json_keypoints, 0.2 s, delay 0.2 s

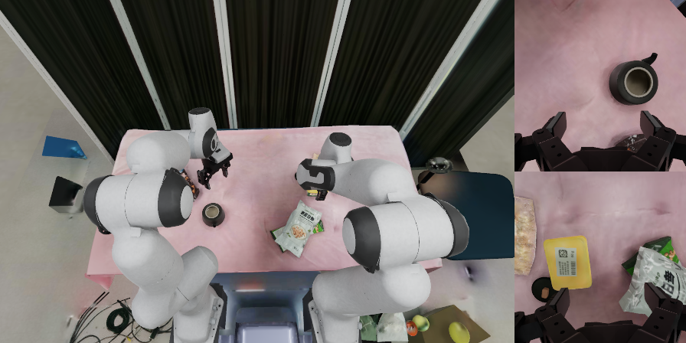R 420 -202 132, -1 5 -100, -100 3 1, 85. L 438 209 145, -29 -9 -95, -73 66 16, 85. Camera -148 16 1190, 52 2 -85, 3 -100 -1
{"right": {"points": [421.1, -208.0, 252.2, 472.6, -203.8, 131.9, 368.1, -200.2, 132.7]}, "left": {"points": [471.8, 219.6, 259.4, 399.3, 243.9, 153.2, 475.8, 174.3, 136.6]}}

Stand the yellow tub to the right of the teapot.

{"right": {"points": [467.2, -219.9, 225.7, 519.7, -219.6, 105.7, 414.7, -220.0, 105.7]}, "left": {"points": [499.7, 281.2, 245.0, 419.1, 314.7, 147.5, 485.1, 237.3, 122.6]}}
